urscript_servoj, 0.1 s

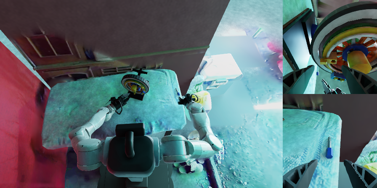R joints 98 32 -115 -72 54 9 12, 515 -424 52, 81 17 -57, 20 -98 0, 51. L joints 57 -59 -23 -57 -130 21 -36, 527 25 93, 62 -78 2, 1 3 100, 51. Camera -169 -33 1320, 50 -3 -86, -5 -100 0
servoj([1.7078, 0.5671, -2.0150, -1.2557, 0.9351, 0.1612, 0.2168]) # right
rq_move(97) # right
servoj([0.9867, -1.0376, -0.4020, -0.9888, -2.2636, 0.3586, -0.6227]) # left
rq_move(98) # left

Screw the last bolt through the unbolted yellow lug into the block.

rq_move(98) # right
servoj([0.9964, -1.0222, -0.4050, -1.0088, -2.2678, 0.3538, -0.6237]) # left
rq_move(95) # left
